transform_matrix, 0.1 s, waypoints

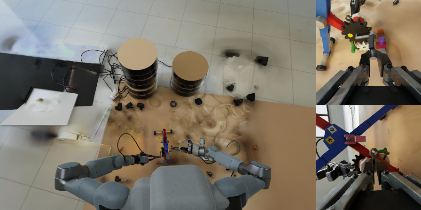R 302 -68 122, 21 90 -38, -1 -38 -92, 7. L 243 76 121, 12 -83 -55, -98 -2 -18, 14. Camera 66 52 1517, 40 -2 -92, -5 -100 0
right matrix: 0.978 -0.008 0.209 0.302 -0.196 -0.382 0.903 -0.068 0.072 -0.924 -0.375 0.122; gripper: 0.007
left matrix: -0.134 -0.984 0.117 0.243 -0.560 -0.023 -0.828 0.076 0.818 -0.176 -0.548 0.121; gripper: 0.014

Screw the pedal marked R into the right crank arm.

right matrix: 0.977 -0.010 0.211 0.303 -0.199 -0.382 0.903 -0.068 0.072 -0.924 -0.375 0.122; gripper: 0.000
left matrix: -0.315 -0.919 0.239 0.239 -0.568 -0.019 -0.823 0.076 0.761 -0.394 -0.515 0.122; gripper: 0.000
